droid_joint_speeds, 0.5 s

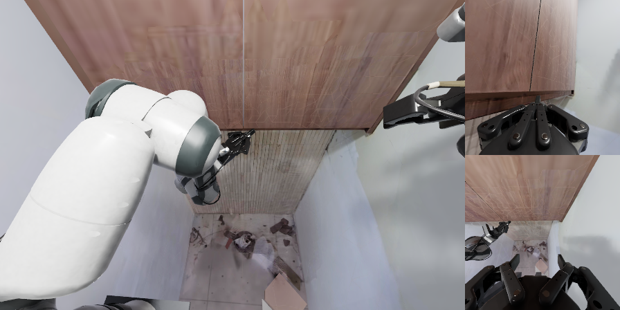R joints -2 -65 -8 -162 -6 128 -6, 351 -308 1765, 50 -3 -86, -1 -100 3, 89. L joints -26 63 16 -111 -152 73 157, 641 -31 1423, 59 -76 26, -80 -59 10, 0. Camera 61 -20 2045, 60 7 -80, 7 -100 -4

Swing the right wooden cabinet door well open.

[0.00, 0.00, 0.00, 0.00, 0.00, 0.00, 0.00, 0.00, -0.01, -0.08, 0.01, -0.07, 0.02, 0.02, 0.00, 1.00]
